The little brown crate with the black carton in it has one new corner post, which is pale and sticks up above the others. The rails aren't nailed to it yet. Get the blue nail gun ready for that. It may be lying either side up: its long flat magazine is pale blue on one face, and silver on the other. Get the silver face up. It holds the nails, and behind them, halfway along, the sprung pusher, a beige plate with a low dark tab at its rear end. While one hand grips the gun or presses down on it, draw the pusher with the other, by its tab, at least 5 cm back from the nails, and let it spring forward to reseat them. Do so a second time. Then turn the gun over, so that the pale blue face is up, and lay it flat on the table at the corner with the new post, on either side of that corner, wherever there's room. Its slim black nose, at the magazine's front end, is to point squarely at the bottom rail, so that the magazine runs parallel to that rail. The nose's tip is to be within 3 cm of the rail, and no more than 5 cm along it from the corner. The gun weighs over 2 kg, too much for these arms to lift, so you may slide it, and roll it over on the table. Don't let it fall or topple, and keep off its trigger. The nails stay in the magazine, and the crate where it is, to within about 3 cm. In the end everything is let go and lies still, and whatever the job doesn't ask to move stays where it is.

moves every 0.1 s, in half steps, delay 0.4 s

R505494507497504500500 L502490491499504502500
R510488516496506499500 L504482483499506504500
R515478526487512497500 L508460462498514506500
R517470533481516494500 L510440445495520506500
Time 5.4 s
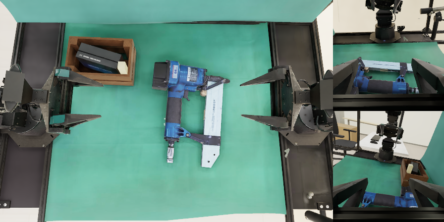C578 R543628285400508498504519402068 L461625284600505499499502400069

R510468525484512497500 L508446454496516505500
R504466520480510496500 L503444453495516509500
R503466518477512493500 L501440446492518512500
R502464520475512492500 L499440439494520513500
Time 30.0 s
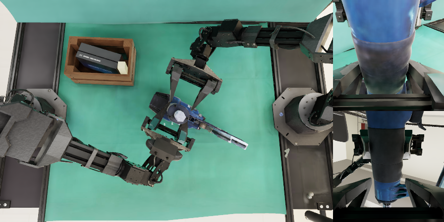C578 R510641289459508409409486540029 L507656288541504591590511458049

R535440551510518513500 L506500521486498504490
R538442545511520512500 L508500528479496506490
R539442544511520512500 L510502535476496506490
R527464531508514506500 L508502525482496506490
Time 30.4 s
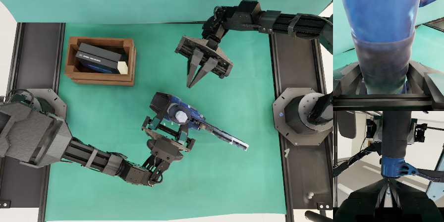C578 R513632297452509413413477545000 L508656288543505590590513457049

R531466529508516506500 L512502529478498507490
R536462531512518508500 L516504537472498511490
R541452535513522509500 L517502541471498512490
R548454536516524509500 L523506544470498514490
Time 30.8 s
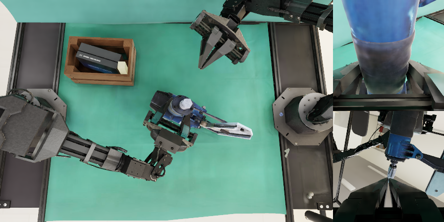C578 R520620304442512419421465551000 L510657292541516590590512457049

R551456533519526508500 L525506548466498515490
R542468528516522506500 L522506542471496512490
R545474525519526503500 L522508551467494514490
R550476522523528501500 L525512560463490516490
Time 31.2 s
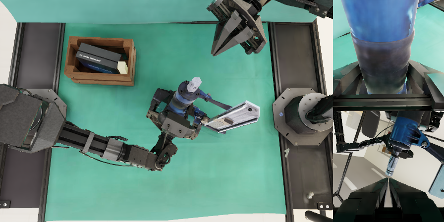C578 R526612308434515427429456555000 L512657298539531587589512456049

R553486524528532498500 L524518573459486517490
R550498524529532493500 L524522576458484519490
R542522525527532487500 L522528576459484517490
R533538526526530482500 L519534574459484517490
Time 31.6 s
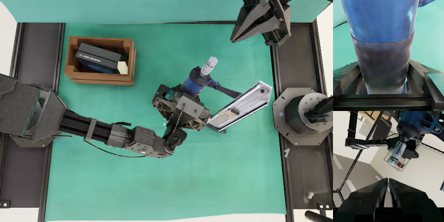C578 R535603311423521440440444557000 L516658304533550580588515454049

R525560529525526477500 L513540571459482517490
R518576531525522471500 L512544566457482516490
R508592533523518467500 L509544555459484515490
R502598531521512466500 L510538543461486512490
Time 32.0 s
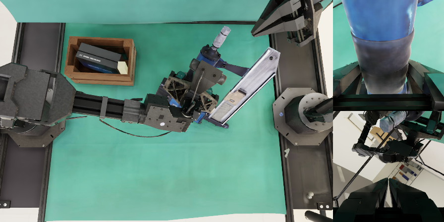C578 R543603313416535460447435554000 L520662315520571568589516457049

R499580520512506474500 L515518523473492504490
R496582517512502474500 L518508513476496500490
R492592519513500469500 L518502513474496499490
R491586516511498472500 L519498511477496496490
